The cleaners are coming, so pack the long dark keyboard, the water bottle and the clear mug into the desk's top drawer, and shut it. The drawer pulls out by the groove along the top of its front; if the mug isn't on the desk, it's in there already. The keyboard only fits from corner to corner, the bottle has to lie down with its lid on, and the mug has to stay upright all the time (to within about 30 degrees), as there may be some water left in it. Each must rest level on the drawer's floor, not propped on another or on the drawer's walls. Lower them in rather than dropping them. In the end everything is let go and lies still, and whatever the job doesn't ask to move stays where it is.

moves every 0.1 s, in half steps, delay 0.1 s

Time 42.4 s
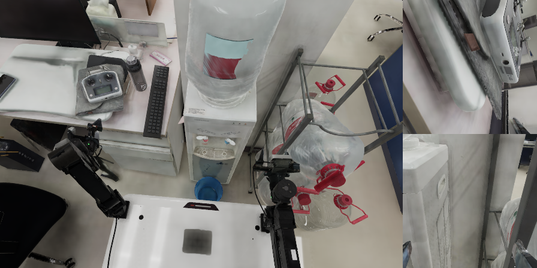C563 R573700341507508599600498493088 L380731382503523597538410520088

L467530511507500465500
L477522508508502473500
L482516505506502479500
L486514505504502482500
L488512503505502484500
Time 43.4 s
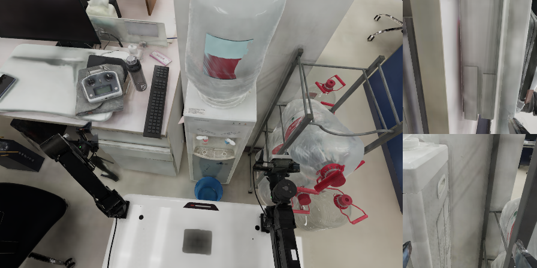C563 R573700341507508599600498493088 L370743386507516599505401515088

L494506500501502492500
L498502498502502496500
hold
hold
hold
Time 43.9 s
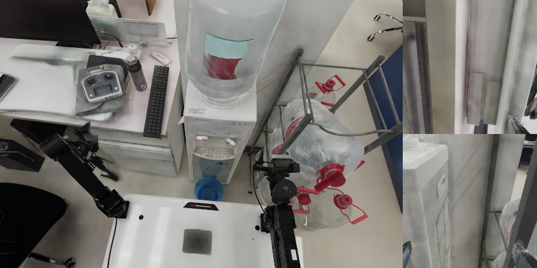C563 R573700341507508599600498493088 L369744386508515599501401515088

hold
hold
hold
hold
hold
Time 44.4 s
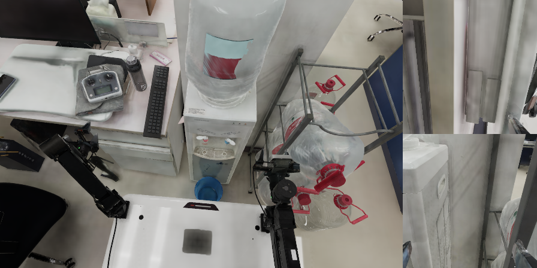C563 R573700341507508599600498493088 L370743386508514599502401514088

L504500530
L509500555
L508502553
L504502550
L495500555500492500500
L490500551500490500500
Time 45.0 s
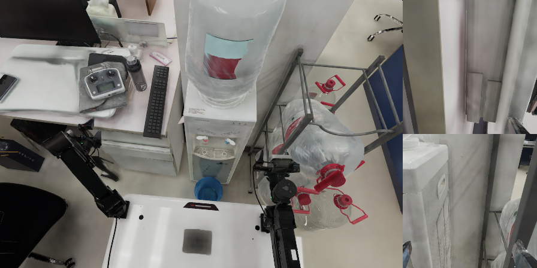C563 R573700341507508599600498493088 L374744393515514598502401514087

L481496542500486500500
L483492538498486500500
L483482538496484500500
L483470538496484500500
L481460540498484502500
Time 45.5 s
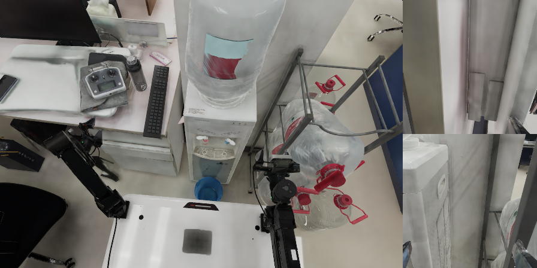C563 R573700341507508599600498493088 L374744393516515598501401515087

L479452542500484506500
L479454542505484510500
L478456544509486513500
L478456546513486517500
L478456546513486517500
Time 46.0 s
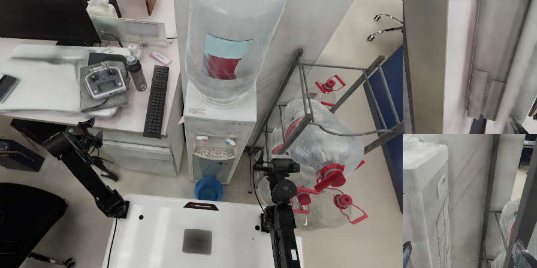C563 R573700341507508599600498493088 L375744392516521596495403522086

L478456546513486517500
L478456546513486517500
L478454546513486517500
L478454546513486517500
L484472525509490509500
L489486511504496506500
L492494501502500502500
L494496499502500502500
L489496491504496504500
L487500483506494505500
L484502481507494507500
L489500487507494507500
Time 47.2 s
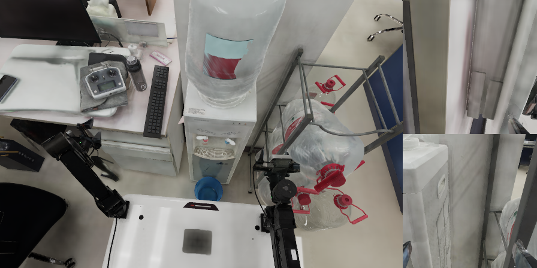C563 R573700341507508599600498493088 L372743390514519597497402519087

L491498491504496506500
L491500489504496506500
L489500487504494506500
L491500489504494506500
L491500491504496506500
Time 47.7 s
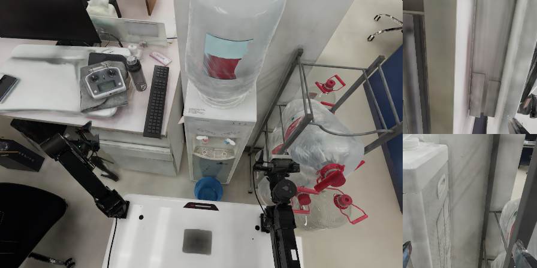C563 R573700341507508599600498493088 L371744387510516598500401516087

L492500495
L494500499
hold
hold
hold
L504478500504498500461
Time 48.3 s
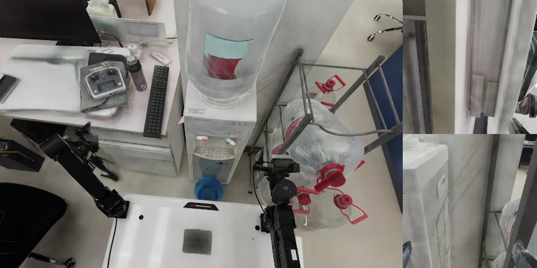C563 R573700341507508599600498493088 L369744386508514599501401514087

L510456497510496499461
L516434503514496501475
L521426510516494501494
L517452515510496499500
L509478515506496500500
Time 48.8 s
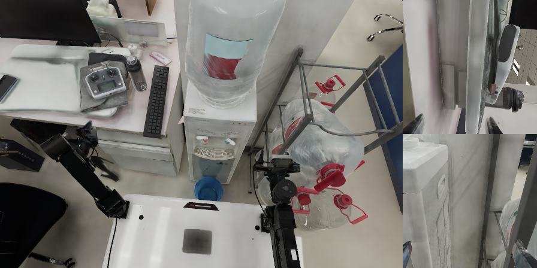C563 R573700341507508599600498493088 L373733387507507600501400507049

L505494516
L505494516
L505494516
L503494514
L501496510
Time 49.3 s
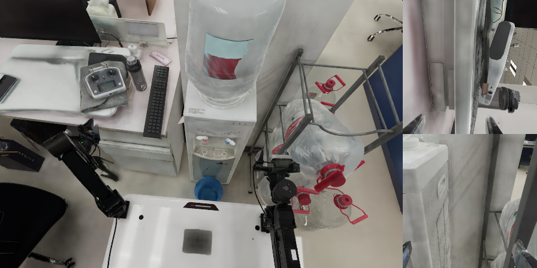C563 R573700341507508599600498493088 L375732390506505600501400505049

L498498504
hold
hold
L501498518
L505496532
L505496536
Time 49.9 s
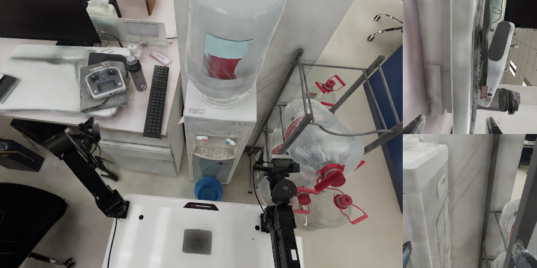C563 R573700341507508599600498493088 L376731392505505600501400505049

L503498532
L502498528
L504500526
L501502516500500498460
L499502508498500498460
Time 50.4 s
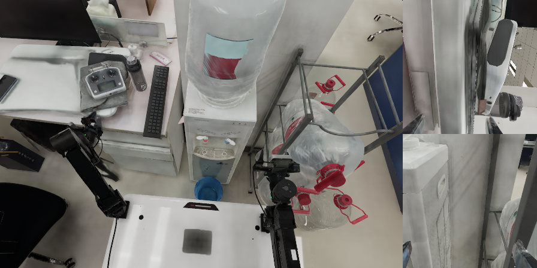C563 R573700341507508599600498493088 L377731399506505600501400505042

L498504502498500498465
L500500500500500500484
L500498500500500500484
L500498502500500500484
L496500494
L489500489
L485500483500504500490
